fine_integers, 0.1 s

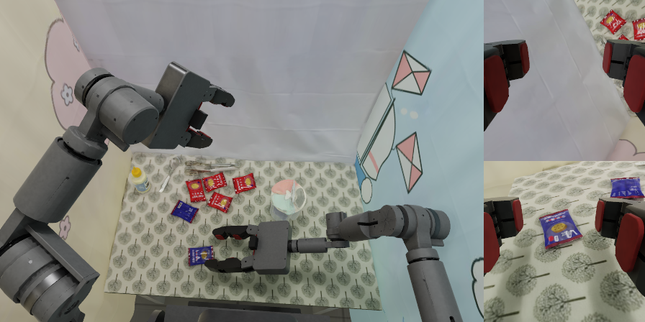R 324 125 75, 2 91 -41, 98 -11 -19, 106. L 574 115 535, 50 -29 -82, -65 50 -57, 106. Camera 37 11 1261, 49 3 -87, 6 -100 0
32366,12526,7514,-16546,-13091,-8603,10600,57360,11548,53478,-12348,24168,-7201,10600

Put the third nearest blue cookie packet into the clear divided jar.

32156,12933,7030,-16009,-13244,-8876,10569,57191,11147,53613,-12334,24192,-7268,10600
